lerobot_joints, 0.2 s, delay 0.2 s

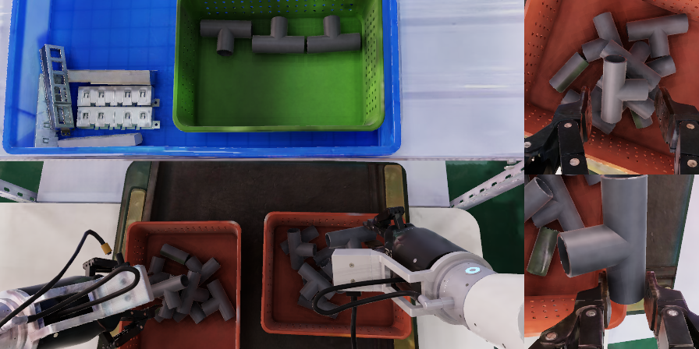R joints 95 -66 -73 69 -113 -69 34, 551 -105 216, 33 21 -92, 92 15 36, 20. L joints -101 40 81 -74 86 70 -46, 442 232 223, 19 -31 -93, -91 -40 -5, 42. Camera 455 18 896, 26 8 -96, 6 -100 -6
{"right_j1.pos": 95.2, "right_j2.pos": -65.9, "right_j3.pos": -73.4, "right_j4.pos": 69.0, "right_j5.pos": -112.8, "right_j6.pos": -68.7, "right_j7.pos": 34.5, "right_grip.pos": 22, "left_j1.pos": -100.7, "left_j2.pos": 40.1, "left_j3.pos": 81.2, "left_j4.pos": -74.1, "left_j5.pos": 86.0, "left_j6.pos": 69.8, "left_j7.pos": -45.7, "left_grip.pos": 45}

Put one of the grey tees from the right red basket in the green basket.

{"right_j1.pos": 99.6, "right_j2.pos": -64.6, "right_j3.pos": -71.3, "right_j4.pos": 73.5, "right_j5.pos": -111.2, "right_j6.pos": -73.1, "right_j7.pos": 41.5, "right_grip.pos": 0, "left_j1.pos": -99.1, "left_j2.pos": 38.7, "left_j3.pos": 80.7, "left_j4.pos": -74.1, "left_j5.pos": 85.4, "left_j6.pos": 68.1, "left_j7.pos": -43.1, "left_grip.pos": 43}
